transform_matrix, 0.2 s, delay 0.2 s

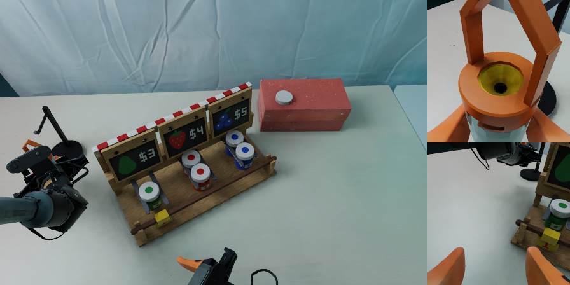R 127 15 173, 52 77 -38, 83 -55 3, 53. L 415 334 96, 73 52 -44, 59 -81 4, 46. Camera -13 -46 746, 59 -3 -80, -5 -100 0
right matrix: 0.188 0.833 0.521 0.127 0.330 -0.553 0.765 0.015 0.925 0.028 -0.379 0.173; gripper: 0.053
left matrix: 0.339 0.591 0.732 0.415 0.287 -0.806 0.517 0.334 0.896 0.035 -0.443 0.096; gripper: 0.046

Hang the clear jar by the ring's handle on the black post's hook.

right matrix: 0.190 0.832 0.522 0.127 0.329 -0.555 0.764 0.015 0.925 0.027 -0.379 0.173; gripper: 0.054
left matrix: 0.307 0.651 0.694 0.425 0.315 -0.758 0.572 0.342 0.898 0.043 -0.437 0.097; gripper: 0.001
